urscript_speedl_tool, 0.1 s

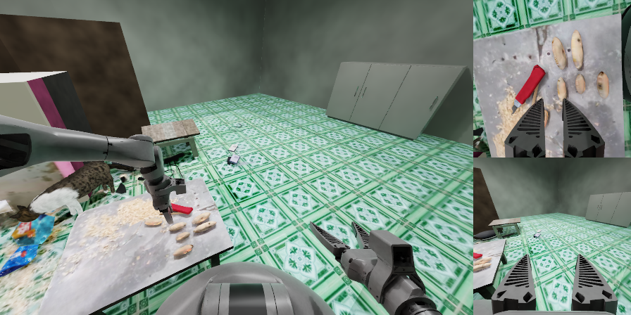R 297 450 306, 0 37 93, 100 0 0, 119. L -298 624 471, -3 100 8, 32 8 -94, 47. Base. Camera 689, 0 55 84, 100 0 0

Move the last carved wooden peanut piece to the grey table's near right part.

speedl(in_tool([0.000, 0.000, 0.000, 0.00, 0.00, 0.00]), a=5) # right
rq_move(3) # right
speedl(in_tool([-0.228, -0.068, 0.005, 0.07, 0.04, 0.65]), a=5) # left
rq_move(153) # left
set_base([0.000, 0.000, 0.00])
